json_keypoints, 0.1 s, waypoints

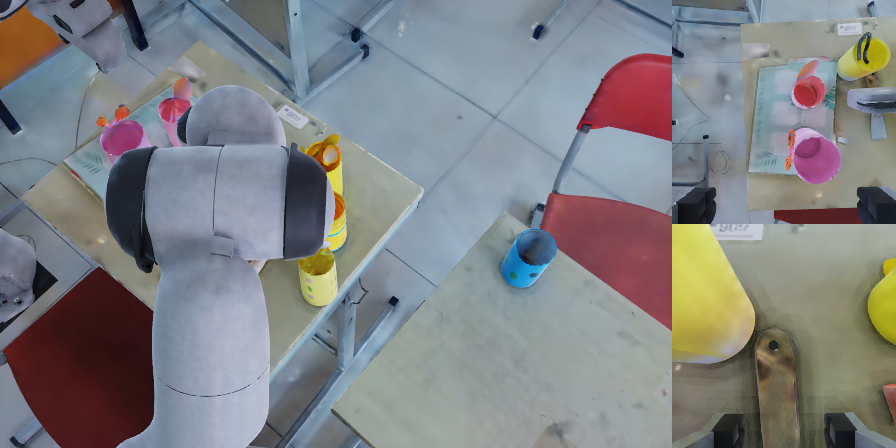R 423 79 37, 27 0 -96, 4 -100 1, 43. L 329 309 314, 1 0 -100, 0 -100 0, 78. Camera 35 -452 1149, 34 29 -90, 64 -76 0
{"right": {"points": [390.7, 79.3, 152.8, 422.2, 110.3, 36.9, 424.6, 47.3, 37.8]}, "left": {"points": [327.6, 308.9, 434.2, 328.9, 259.7, 314.3, 329.2, 357.5, 314.1]}}

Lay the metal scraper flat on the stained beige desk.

{"right": {"points": [392.6, 79.8, 144.6, 425.1, 112.4, 29.0, 427.3, 46.6, 29.8]}, "left": {"points": [327.6, 308.9, 434.2, 328.9, 259.6, 314.3, 329.2, 357.6, 314.1]}}
